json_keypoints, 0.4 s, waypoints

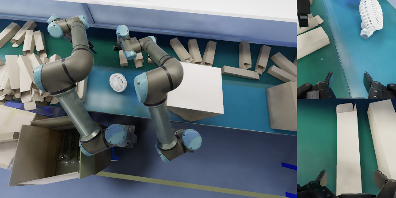R 681 295 115, 30 21 -93, 21 -97 -15, 88. L 604 527 140, -20 -54 -82, -94 34 1, 60. Camera -40 34 972, 34 2 -94, 7 -100 1
{"right": {"points": [645.1, 269.8, 226.5, 670.1, 346.5, 122.7, 692.3, 242.5, 106.8]}, "left": {"points": [627.7, 591.3, 238.1, 566.0, 540.4, 140.1, 641.1, 513.0, 139.6]}}

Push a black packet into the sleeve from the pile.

{"right": {"points": [645.9, 269.6, 228.4, 671.0, 346.5, 124.8, 693.3, 242.5, 108.7]}, "left": {"points": [627.7, 591.3, 238.1, 566.3, 540.3, 140.0, 640.8, 513.1, 139.6]}}
